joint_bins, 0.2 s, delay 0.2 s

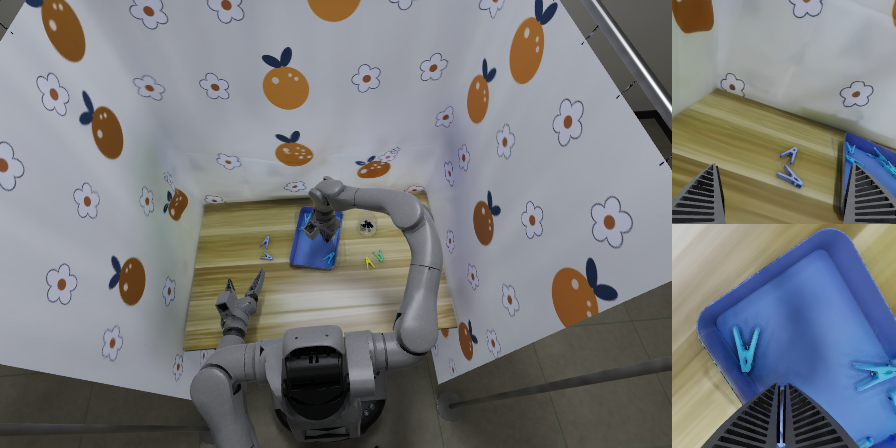R joints 36 -18 -126 -86 26 -11 61, 517 -42 66, 0 0 -100, 71 71 0, 4. L joints 142 -16 -10 -167 -17 32 -12, 345 253 153, 92 -3 -40, 11 -95 31, 119. Camera -146 -44 1385, 48 -3 -88, -8 -100 -1

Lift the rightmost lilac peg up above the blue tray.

128 128 128 129 125 136 129 0 127 130 129 129 130 128 128 253
